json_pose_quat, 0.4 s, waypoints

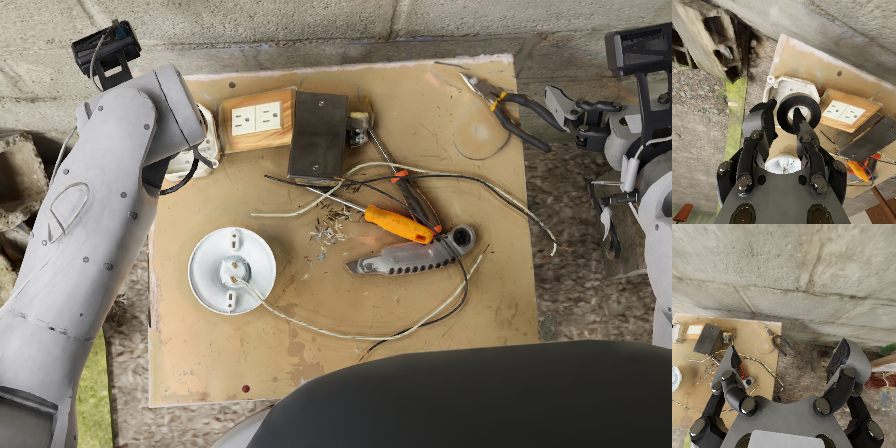R 457 -243 252, 81 12 -57, 14 -99 -1, 121. L 472 229 73, 24 10 -97, 40 -92 0, 20. Camera 192 38 1065, 16 -1 -99, -4 -100 0
{"right": {"position": [0.457, -0.243, 0.252], "rotation": [0.037, -0.884, -0.061, -0.462], "gripper": 0.121}, "left": {"position": [0.472, 0.229, 0.073], "rotation": [0.026, -0.971, -0.200, -0.128], "gripper": 0.020}}

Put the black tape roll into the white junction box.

{"left": {"position": [0.472, 0.230, 0.069], "rotation": [0.027, -0.970, -0.205, -0.127], "gripper": 0.000}}
